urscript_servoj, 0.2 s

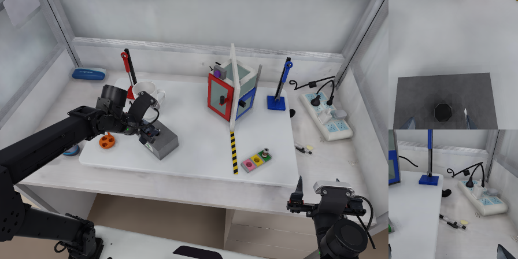R joints 6 1 0 -3 5 -6, 243 -293 102, 100 2 -9, 3 -99 10, 88. L joints -9 75 54 -27 17 21, 348 199 100, 55 -39 -74, -58 -82 0, 41. Camera -110 -37 710, 61 13 -78, 18 -98 -2
servoj([0.1089, 0.0193, 0.0082, -0.0502, 0.0852, -0.1012]) # right
rq_move(0) # right
servoj([-0.1532, 1.3126, 0.9411, -0.4762, 0.3010, 0.3613]) # left
rq_move(136) # left

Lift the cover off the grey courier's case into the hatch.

servoj([-0.1680, 1.3434, 0.9094, -0.4114, 0.2821, 0.3392]) # left
rq_move(139) # left
